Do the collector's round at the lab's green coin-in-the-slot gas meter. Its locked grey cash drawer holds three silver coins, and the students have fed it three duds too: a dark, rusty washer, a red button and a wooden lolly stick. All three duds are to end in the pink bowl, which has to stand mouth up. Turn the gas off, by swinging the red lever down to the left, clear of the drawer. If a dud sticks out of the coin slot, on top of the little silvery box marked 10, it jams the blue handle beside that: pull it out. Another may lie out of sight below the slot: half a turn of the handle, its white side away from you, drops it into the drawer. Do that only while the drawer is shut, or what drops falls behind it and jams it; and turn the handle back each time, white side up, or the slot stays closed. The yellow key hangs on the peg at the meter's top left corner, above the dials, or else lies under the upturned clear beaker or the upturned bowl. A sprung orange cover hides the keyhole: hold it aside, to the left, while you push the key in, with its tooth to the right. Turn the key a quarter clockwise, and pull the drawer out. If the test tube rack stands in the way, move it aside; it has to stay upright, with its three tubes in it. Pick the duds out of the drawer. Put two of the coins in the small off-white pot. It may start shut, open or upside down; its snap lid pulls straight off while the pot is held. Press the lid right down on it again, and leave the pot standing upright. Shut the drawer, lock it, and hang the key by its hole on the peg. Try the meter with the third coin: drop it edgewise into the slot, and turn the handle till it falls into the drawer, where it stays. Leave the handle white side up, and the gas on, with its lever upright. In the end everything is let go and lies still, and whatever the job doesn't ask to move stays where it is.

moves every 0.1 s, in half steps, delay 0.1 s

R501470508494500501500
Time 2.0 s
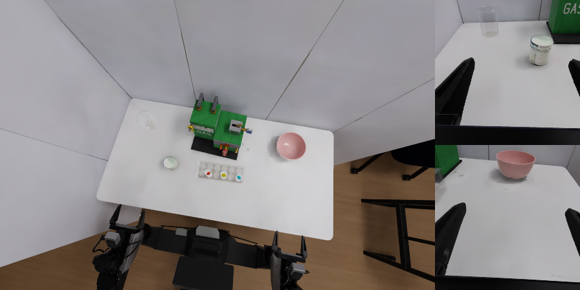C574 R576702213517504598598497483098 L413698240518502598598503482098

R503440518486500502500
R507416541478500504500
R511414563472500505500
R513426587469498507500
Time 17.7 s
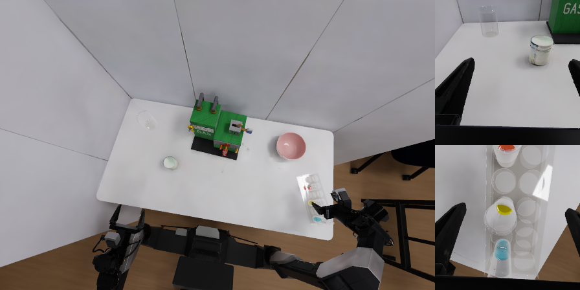C574 R620709245490588547598502517098 L413698240518502598598503482098

R472472551515510493494
R457492566509506492500
R463496545505498495500
R458492542510498496494
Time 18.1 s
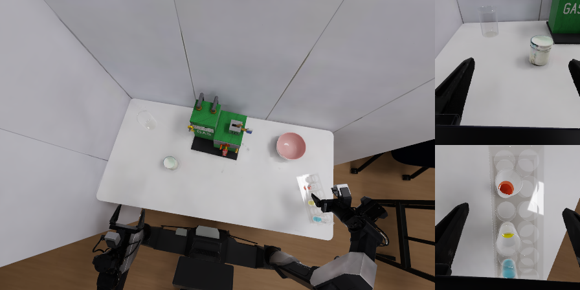C574 R617704254496583556600498510092 L413698240518502598598503482098

R454492551511506496494
R441490561513506496500
R455490542510500496500
R450488537512498500494
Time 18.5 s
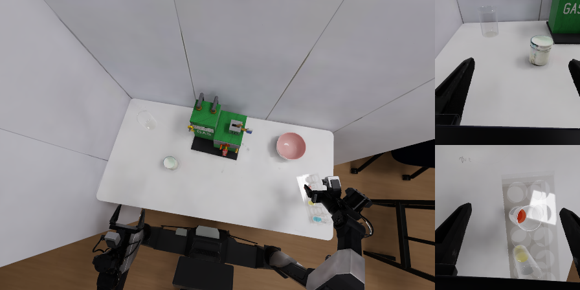C574 R609703263501579561600496504087 L413698240518502598598503482098

R444486542515506504494
R431482548517504503500
R449484533512500500500
R446482528515500504494
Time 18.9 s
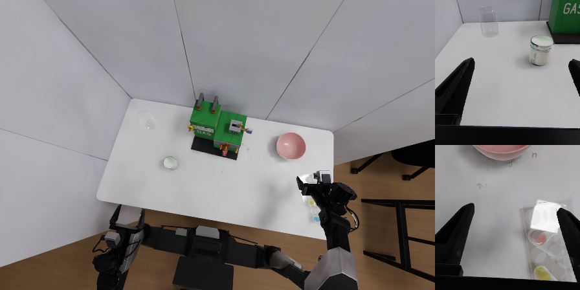C574 R600702271503574567600498498081 L413698240518502598598503482098

R440480529518504509494
R425476533522502510500
R445482524515500506500
R445480522515498506495
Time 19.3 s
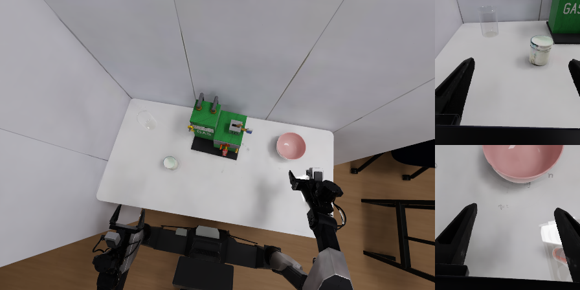C574 R590699276502566575600504494076 L413698240518502598598503482098

R440474527518504511495
R424470531520502513500
R445478520514498508500
R450480527513498506494
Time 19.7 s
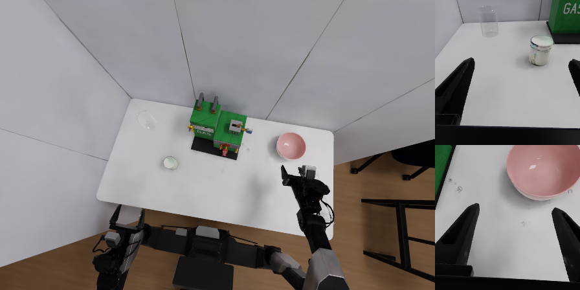C574 R580695281500558582599512491071 L413698240518502598598503482098

R450476541515504507494
R438474551517504507500
R454486536511500504500
R456490540511500502494
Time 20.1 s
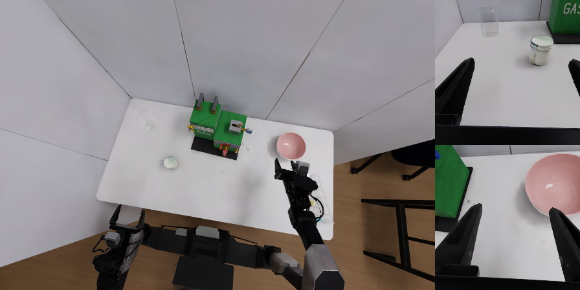C574 R572690288502549587598518488066 L413698240518502598598503482098

R458486552513506502494
R446482564513506502500
R457494544507502503500
R452496541509500503494
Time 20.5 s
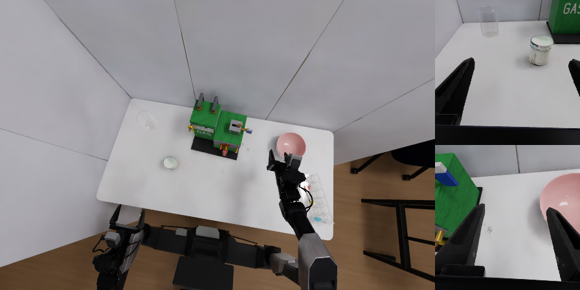C574 R566687297506542591597521484060 L413698240518502598598503482098

R449492545511506504494
R434488554515506506500
R450498537509500503500
R445502532507500505494
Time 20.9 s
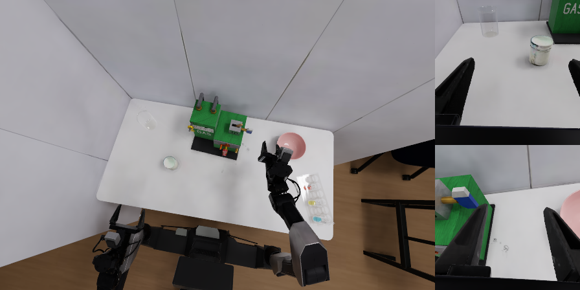C574 R557684305509535593595525482055 L413698240518502598598503482098

R439496535512506508494
R424490542516506509500
R442502528509502505500
R439506523509500505495
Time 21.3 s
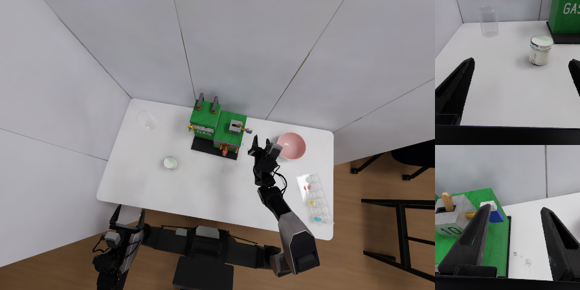C574 R548683311512528595593531479049 L413698240518502598598503482098

R437502521512504508495
R430498520512504510500
R436504517507502507500
R459504511
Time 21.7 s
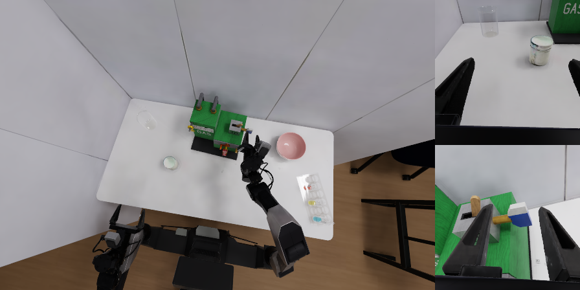C574 R538682315515521597590538478045 L413698240518502598598503482098

R467502508505500503500
R472500505507502505500
R468498503507500505500
R472502503503500506500
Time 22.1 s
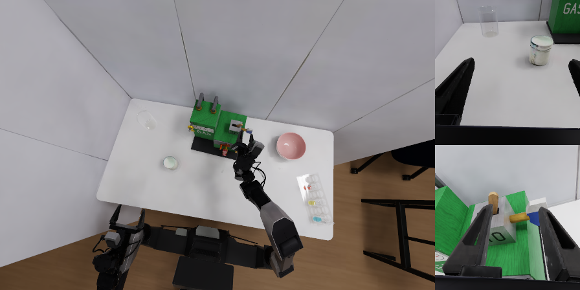C574 R533682316516518597589541478045 L413698240518502598598503482098

R476498502
R478498502505500503500
R480500501
R480502503503500504500
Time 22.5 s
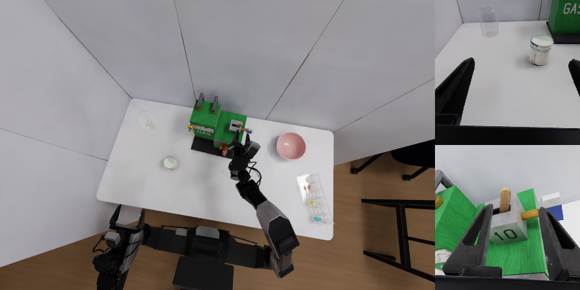C574 R529682317516517597587544478045 L413698240518502598598503482098

R484500503
R490498502
R494498501
R496498501
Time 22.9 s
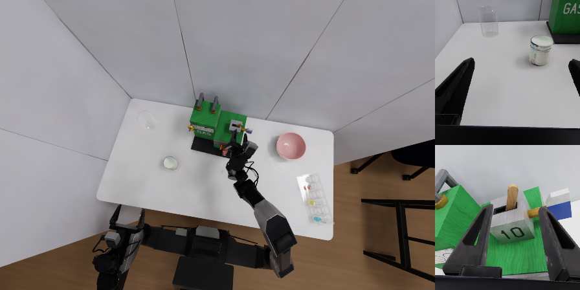C574 R527682317516516597587545478045 L413698240518502598598503482098

R496498501
R498498498
hold
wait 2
R501502516502500502489
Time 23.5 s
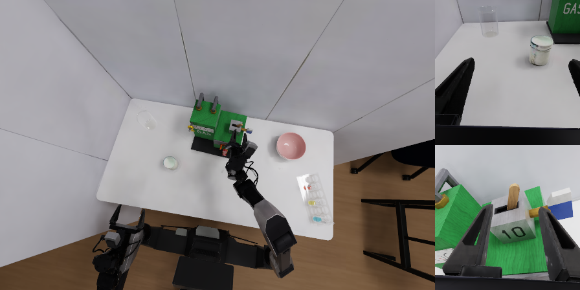C574 R527682317516516597587545478045 L413698240518502598598503482098

R501506530502500502489
R502510534500500502494
R505514530
R504512526
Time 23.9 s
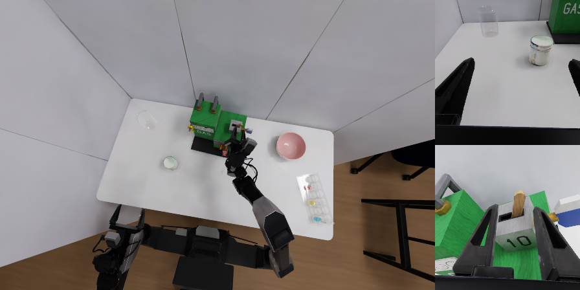C574 R526682321516515598586547479034 L413698240518502598598503482098

R504510522
R505508515
R504508513
R505504515
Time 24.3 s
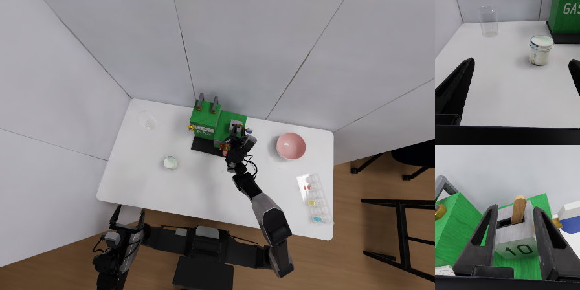C574 R526683324516515598586547479034 L413698240518502598598503482098

R505504517
R505506515
R504506510500500500466
R503506506500500500466
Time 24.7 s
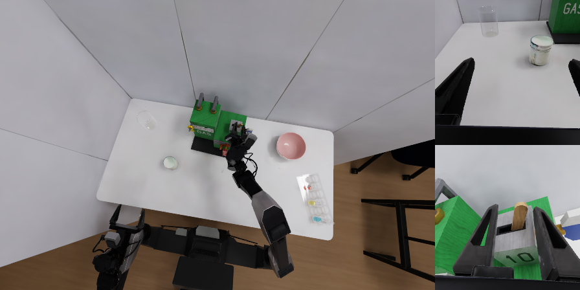C574 R527684327516515598586547479027 L413698240518502598598503482098

R503504504500500500480
R503502504500500500490
R503502504500500500490
R502502502498500500490
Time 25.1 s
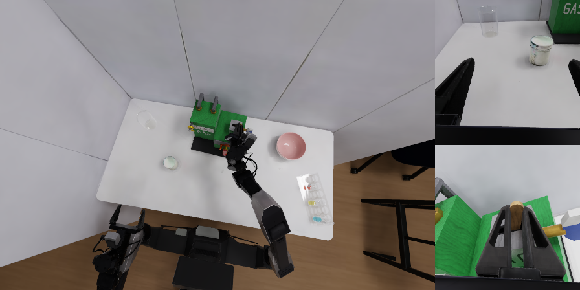C574 R527684327516515598586547479011 L413698240518502598598503482098

hold
hold
hold
hold
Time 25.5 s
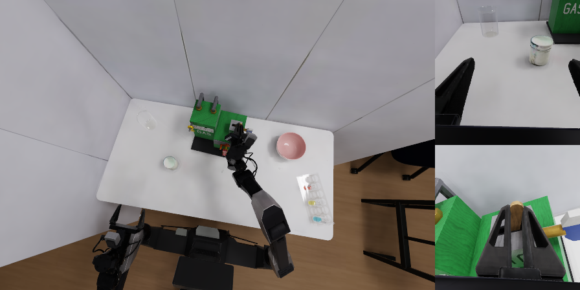C574 R527684327516515597586547478011 L413698240518502598598503482098

R508486499
R516472497
R522462496
R526452496
R525448494
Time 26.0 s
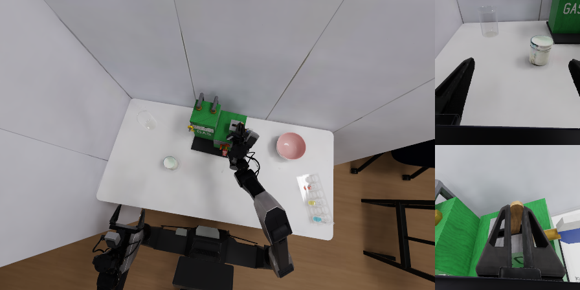C574 R529682327515518597586546478011 L413698240518502598598503482098

R525448494
R525446494
R525448494
R517462495
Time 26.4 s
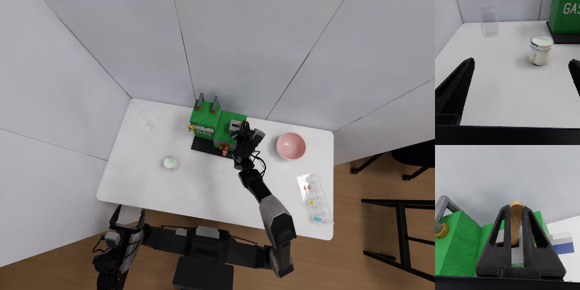C574 R533674326516517597586547478011 L413698240518502598598503482098

R507480495
R497492496
R498494498
R498496498
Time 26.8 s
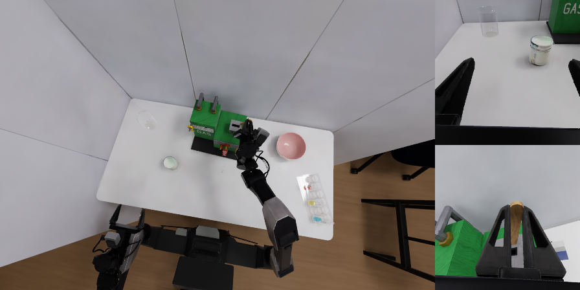C574 R535671326516516597585547478011 L413698240518502598598503482098

R498496498
R498498498
R498498498
hold
R527496491493496495490
R556496484483494493490
R560490486487500496490
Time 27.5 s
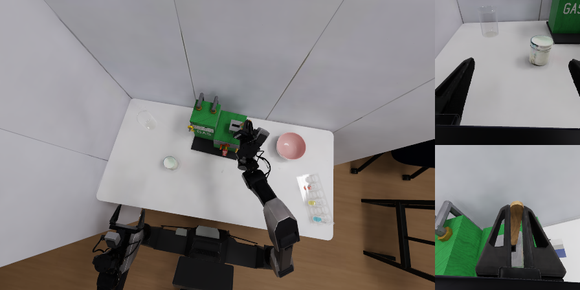C574 R536672325513520597587544479011 L413698240518502598598503482098

R567482486489500496490
R568490482483496493490
R584492479478498492490
R563484487489500496490
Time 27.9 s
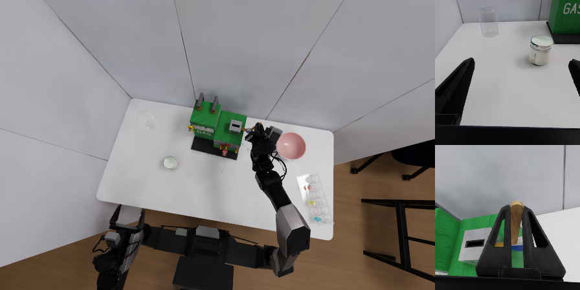C574 R547672322511532594590537477011 L413698240518502598598503482098

R561494489487500496490
R565512489479496494490
R579518488476496492490
R578528495478498492490
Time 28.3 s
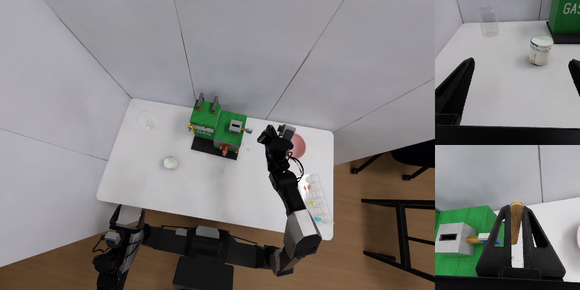C574 R558672319509543590592530476011 L413698240518502598598503482098

R574542495476498490490
R567550499474496490490
R565558501474496492490
R563562503474498492490
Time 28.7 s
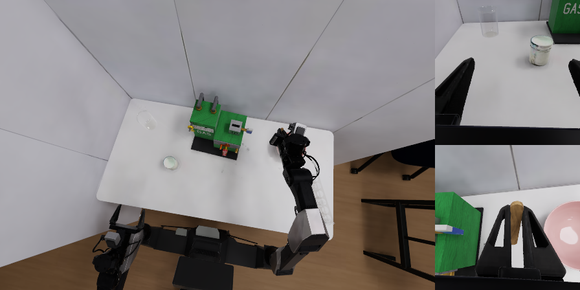C574 R570679318509556583595520477011 L413698240518502598598503482098

R563566501474498492490
R561566502474496492490
R559564500474496492490
R553556501477498494490
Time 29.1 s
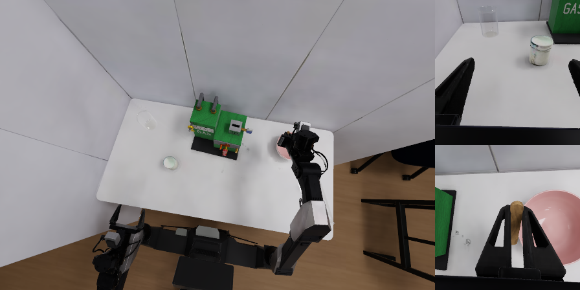C574 R581689317510568573597510478011 L413698240518502598598503482098

R543548503481498495490
R533542504485498496490
R527536503487500498490
R523530502489500498490
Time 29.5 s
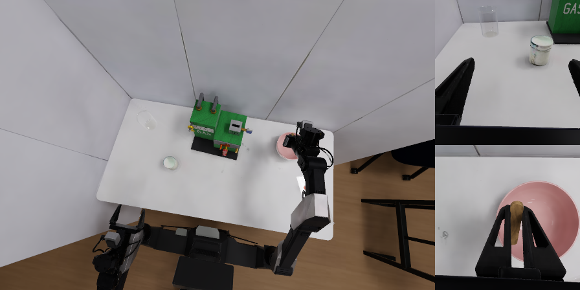C574 R588696317511575565598504480011 L413698240518502598598503482098

R518526501491500497490
R514522502494500499490
R514520502494498499490
R514518500494498499490
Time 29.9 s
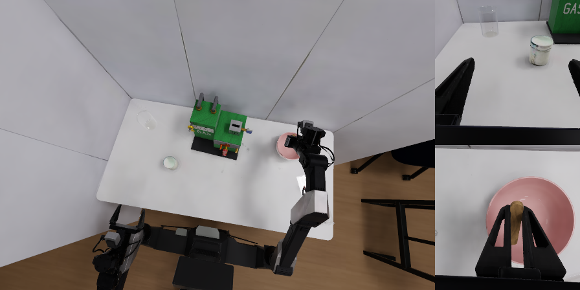C574 R591699317511578562598501480011 L413698240518502598598503482098

R514520500494500499490
R510516500
R506510501
R504506501
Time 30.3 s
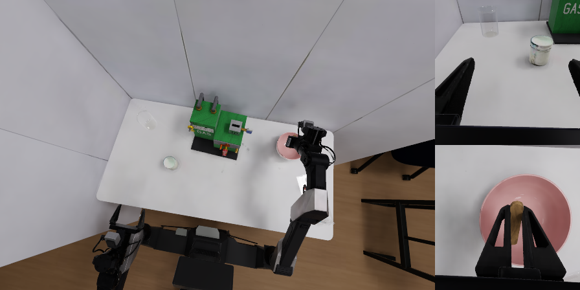C574 R592701317512579560598500481011 L413698240518502598598503482098

R502504502
R502504500
R502506500
R502504500
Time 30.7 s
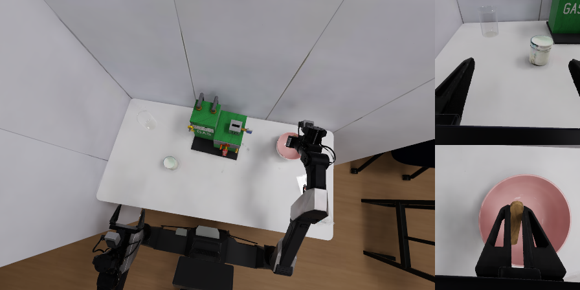C574 R593702317512580559598500481011 L413698240518502598598503482098

hold
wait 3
R502524502496500501490
R503546504492500501490
R505566505488500502490
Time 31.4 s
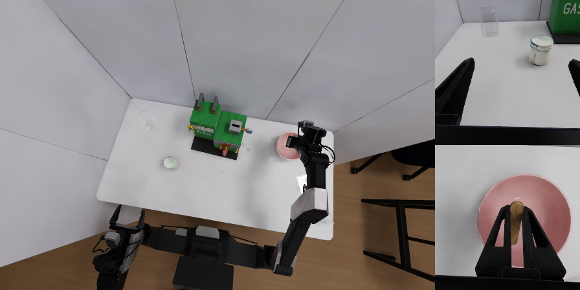C574 R593704317511580559598500481011 L413698240518502598598503482098

R505572507488500502490
R503550504490502502490
R502544502492502501490
R503540504494500501490
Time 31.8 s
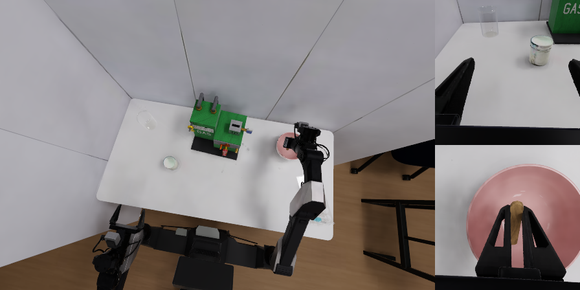C574 R594714318511584553598500481011 L413698240518502598598503482098

R503540504494500501490
R502532502494502501490
R502528502
R502524502496500501490
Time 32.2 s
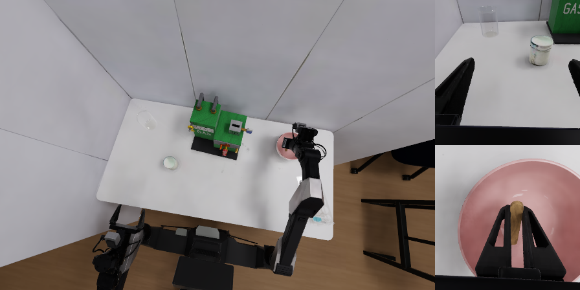C574 R594720319510586551598500481011 L413698240518502598598503482098

R502520502
R502518502496502501490
R500518502
R500518502496500501490
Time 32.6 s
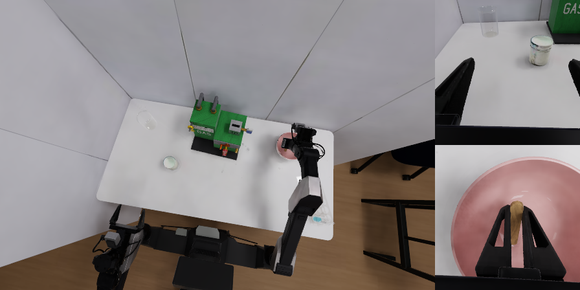C574 R594723319510586549598500481011 L413698240518502598598503482098

R500520500
R502514500498500500514
R502508500498500500511
R500500500500500500509
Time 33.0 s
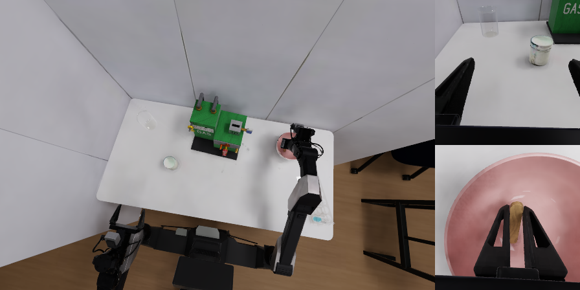C574 R595726320510587548598500481017 L413698240518502598598503482098

hold
hold
hold
hold
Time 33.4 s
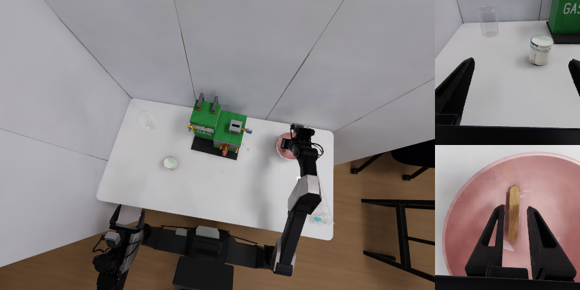C574 R595726320510587548598500481022 L413698240518502598598503482098

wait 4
R498472490
R497444480
R480426489509492505500
R466428504518484509500
R456454518518476513500
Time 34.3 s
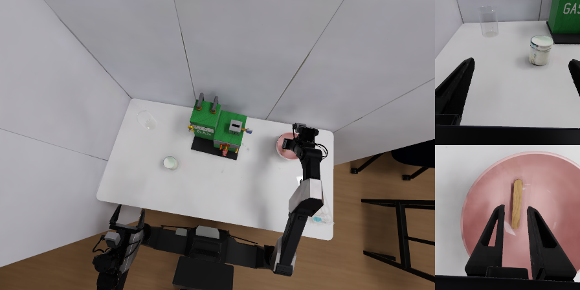C574 R592718318506586550599503484022 L413698240518502598598503482098

R452474527519472515500
R451488531519470515505
R450496527517470513505
R451492525518470513500
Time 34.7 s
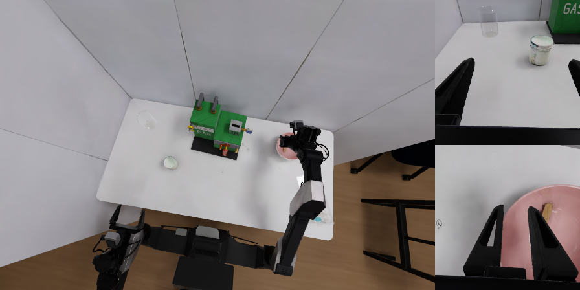C574 R583712323486578561599514505025 L413698240518502598598503482098

R451490523518470513500
R454490516518470511500
R454486516520470511500
R455488510520472511505
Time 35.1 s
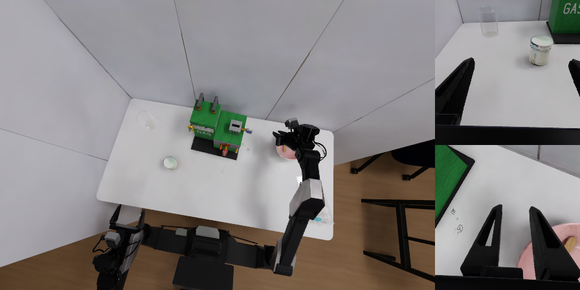C574 R573709327465567565594521529026 L413698240518502598598503482098

R455484508520472511505
R456482502520470511500
R458478501522470510500
R459482499522472508500
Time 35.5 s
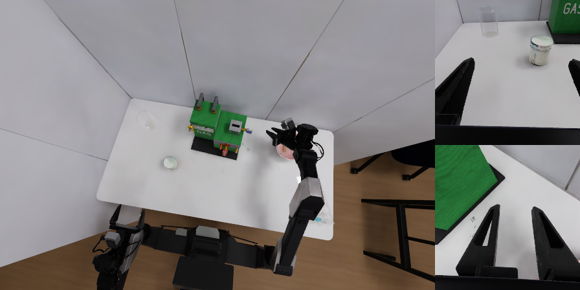C574 R564706328446554565583522551031 L413698240518502598598503482098

R461482495524472508500
R460480491524472508505
R463478488522472508505
R465476484524472508500
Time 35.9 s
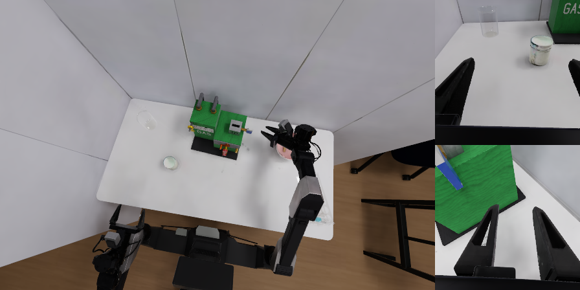C574 R557701327430539560570517570034 L413698240518502598598503482098

R467480483524472508500
R480492489513484504500
R482492489513486504500
R479490485515482504500
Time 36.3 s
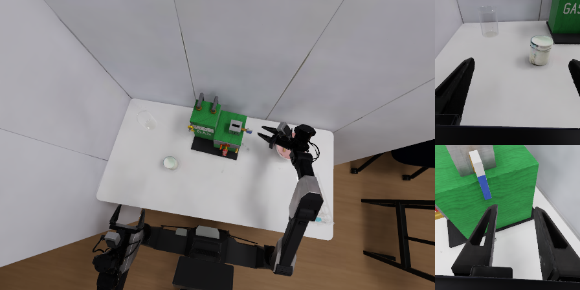C574 R552698324420528553557509582035 L413698240518502598598503482098

R481490485513482504500
R488494492509490503500
R491494493509492503505
R490496490507490503505
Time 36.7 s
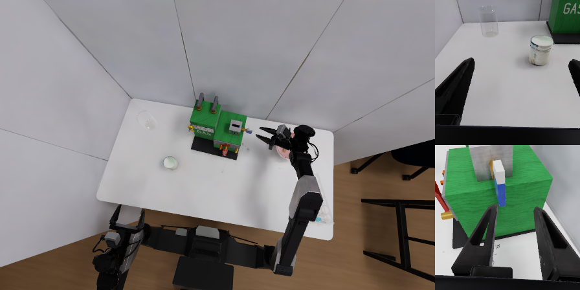C574 R549695322414522547549503587036 L413698240518502598598503482098

R488496490509490503500
R488496490509490503500
R488496488509490503500
R493496493507494503500
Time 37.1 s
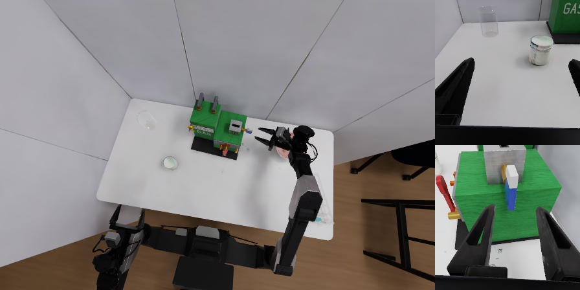C574 R547695320411517542543499590040 L413698240518502598598503482098

R495498497
hold
hold
hold
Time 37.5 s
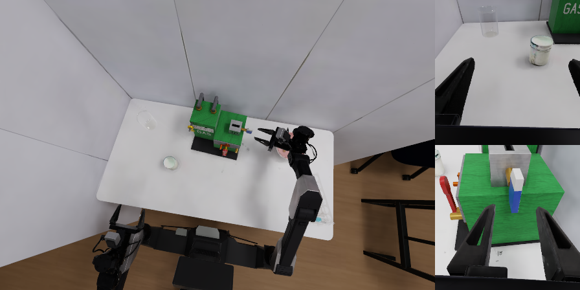C574 R546694319410516541541497591040 L413698240518502598598503482098

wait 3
R487502504
R477502510
R473504511
R483506509
R489506508500500498494
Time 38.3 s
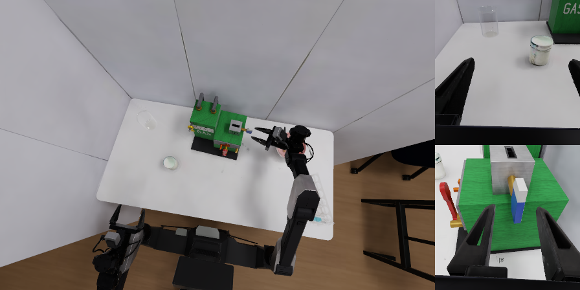C574 R543694320410515540540497591040 L413698240518502598598503482098

R490506510500500498494
R485506509
R485508509
R485508509
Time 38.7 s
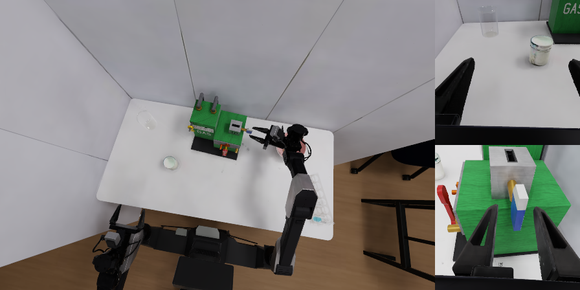C574 R540694321410516540540497592035 L413698240518502598598503482098

R489506508
R493506505500502500466
R499504504500502500466
R501504504500502500480
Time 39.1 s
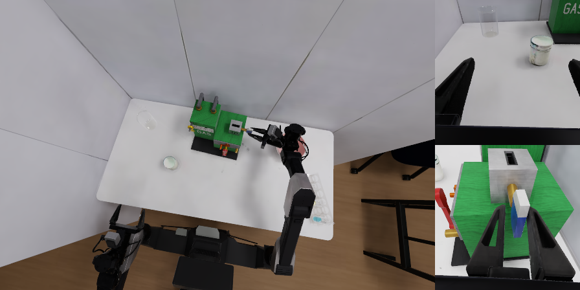C574 R538694323410515541541496591016 L413698240518502598598503482098

R500504498498498500490
R500504498498498500490
R500504498498498500490
R500502498462506517490
